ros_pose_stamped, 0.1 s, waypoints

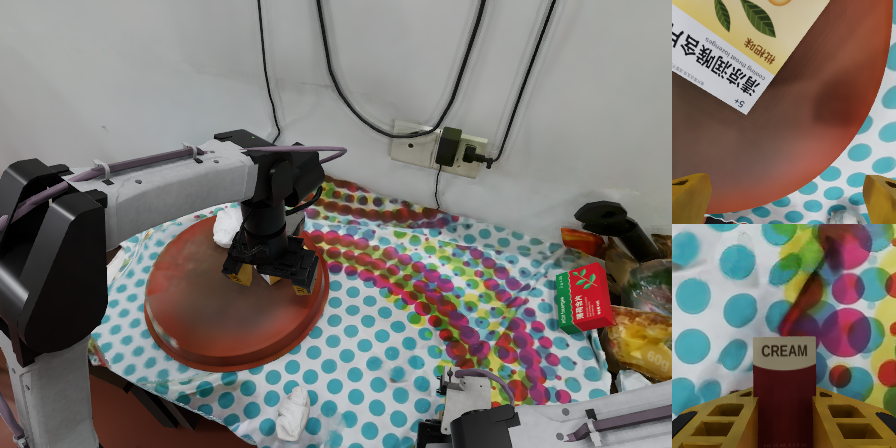R 77 -155 41, 47 -8 -88, -16 -99 0, 21. L 291 98 98, -4 2 -100, -20 -98 -1, 78. Camera -97 -6 674, 66 1 -75, 1 -100 0
right_pose: {position: {x: 0.0766, y: -0.1554, z: 0.0406}, orientation: {x: 0.966, y: -0.079, z: 0.247, w: 0.020}}
right_gripper: {position: 0.0206}
left_pose: {position: {x: 0.2905, y: 0.0976, z: 0.0978}, orientation: {x: -0.995, y: 0.099, z: 0.019, w: 0.008}}
left_gripper: {position: 0.0783}

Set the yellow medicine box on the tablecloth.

right_pose: {position: {x: 0.0778, y: -0.1570, z: 0.0311}, orientation: {x: 0.962, y: -0.080, z: 0.259, w: 0.015}}
right_gripper: {position: 0.0083}
left_pose: {position: {x: 0.3383, y: 0.0982, z: 0.1049}, orientation: {x: -0.964, y: 0.266, z: 0.002, w: 0.006}}
